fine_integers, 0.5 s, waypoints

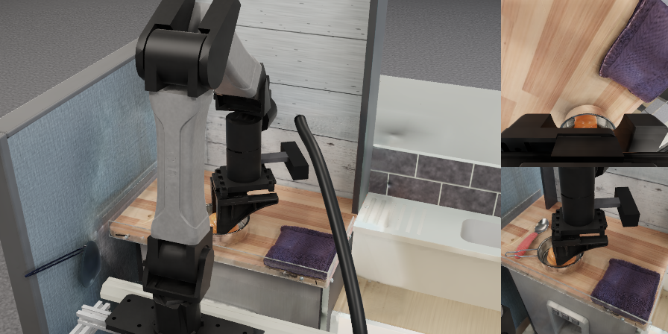R 248 51 17, -2 0 -100, -84 -54 2, 41. Camera -602 -344 647, 81 32 -49, 37 -93 0
24846,5093,1658,27462,-15052,-215,4126

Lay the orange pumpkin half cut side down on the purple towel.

24836,5000,6104,27452,-15037,-258,3711
